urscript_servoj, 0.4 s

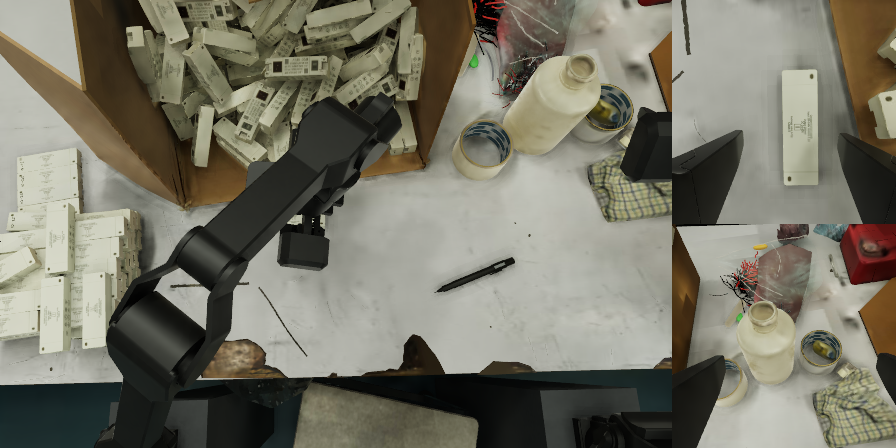R joints -1 68 73 -43 -1 0, 350 -316 297, 79 -1 -62, -2 -100 -1, 86. L joints -38 126 106 -81 -15 -124, 327 106 74, 2 32 -95, 100 -9 -1, 56. Camera 113 55 769, 27 -1 -96, -3 -100 0
servoj([-0.0210, 1.1927, 1.2771, -0.7492, -0.0140, 0.0056]) # right
rq_move(0) # right
servoj([-0.6695, 2.2057, 1.8531, -1.4101, -0.2579, -2.1694]) # left
rq_move(90) # left

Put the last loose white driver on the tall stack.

servoj([-0.6685, 2.2457, 1.8979, -1.4214, -0.2495, -2.1866]) # left
rq_move(88) # left
